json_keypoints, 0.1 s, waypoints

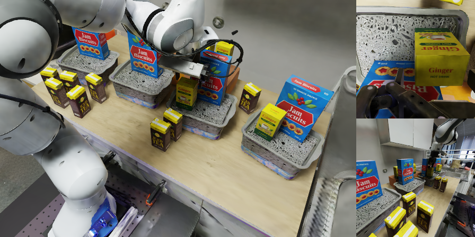R 484 -69 205, 18 3 -98, -11 99 1, 88. Camera -161 -398 790, 59 34 -73, 52 -85 2
{"arm": {"points": [462.5, -71.9, 323.3, 489.6, -122.2, 204.9, 477.7, -15.2, 205.7]}}

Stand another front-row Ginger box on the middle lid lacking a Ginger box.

{"arm": {"points": [470.5, -65.9, 390.4, 495.7, -115.8, 271.3, 484.7, -8.8, 272.8]}}
